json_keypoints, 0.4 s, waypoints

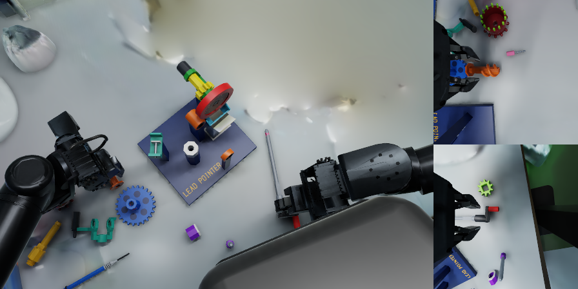R 166 -144 59, 0 18 -98, 22 96 17, 46. L 388 236 46, 0 0 -100, 24 -97 0, 40. Camera 164 42 907, 23 -9 -97, -36 -93 0
{"right": {"points": [166.7, -165.9, 177.2, 159.3, -176.0, 53.4, 173.7, -113.0, 64.8]}, "left": {"points": [388.0, 235.7, 165.6, 395.1, 206.9, 45.5, 380.8, 265.2, 45.7]}}

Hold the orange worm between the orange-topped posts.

{"right": {"points": [166.4, -166.0, 177.0, 159.3, -175.7, 53.3, 173.4, -113.7, 64.5]}, "left": {"points": [387.6, 234.8, 154.2, 394.4, 205.6, 34.1, 379.9, 264.7, 34.3]}}
